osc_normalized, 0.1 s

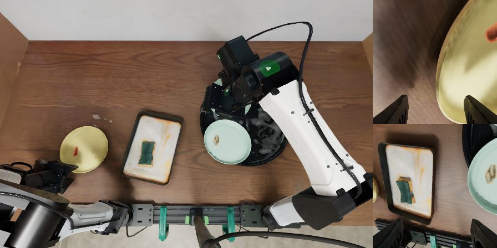R 295 -35 249, 6 36 -93, -17 -92 -37, 59. L 138 452 34, 28 -22 -93, 89 -30 34, 48. Camera 65 35 786, 34 0 -94, 1 -100 0

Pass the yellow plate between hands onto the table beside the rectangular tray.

[0.000, 0.000, 0.000, 0.000, 0.000, 0.000, -0.27, -0.027, -0.035, 0.104, 0.007, 0.001, -0.003, -0.05]
